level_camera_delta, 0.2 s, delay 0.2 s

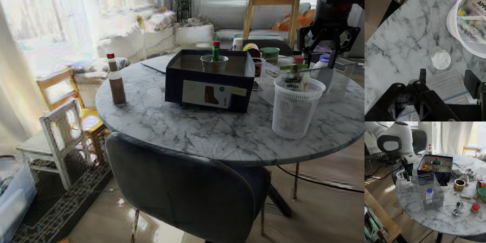R 359 197 609, -2 100 -9, -99 -1 14, 57. Camera 358, -2 51 86, 100 3 0

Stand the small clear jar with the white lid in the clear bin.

R495521497499504499501
